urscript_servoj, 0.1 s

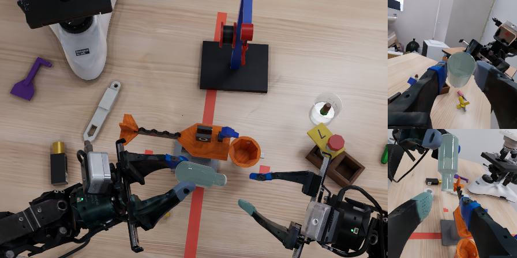R joints -3 56 -35 86 -5 28 55, 204 -78 219, 23 97 -8, 93 -20 31, 34. L joints -12 -49 66 91 -34 -25 -49, 210 12 250, 38 -89 24, -91 -33 25, 30. Camera 56 -18 910, 31 4 -95, 12 -99 0
servoj([-0.0443, 0.9709, -0.6177, 1.5025, -0.0843, 0.4862, 0.9590]) # right
rq_move(161) # right
servoj([-0.2020, -0.8569, 1.1561, 1.5863, -0.5980, -0.4292, -0.8559]) # left
rq_move(173) # left

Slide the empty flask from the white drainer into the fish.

servoj([-0.0318, 0.9861, -0.6483, 1.5123, -0.0625, 0.4623, 0.9500]) # right
rq_move(159) # right
servoj([-0.1989, -0.8437, 1.1559, 1.5958, -0.5980, -0.4218, -0.8593]) # left
rq_move(255) # left
